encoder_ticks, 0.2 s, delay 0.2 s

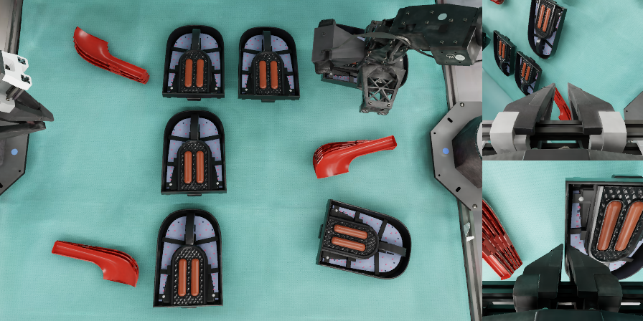R joints -28 -6 47 -2 49 -20, 123 -246 61, 2 -2 -100, 99 -11 3, 2. L joints -1 -56 55 0 56 63, -1 263 216, 0 -58 -82, -45 73 -51, 15. Camera -192 -10 791, 23 -1 -97, 1 -100 1
1734,1984,2583,2028,2603,1824,2,2038,1411,2670,2045,2685,2762,15

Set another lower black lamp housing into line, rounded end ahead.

1767,1884,2432,2033,2830,1728,0,2038,1411,2670,2045,2685,2762,15
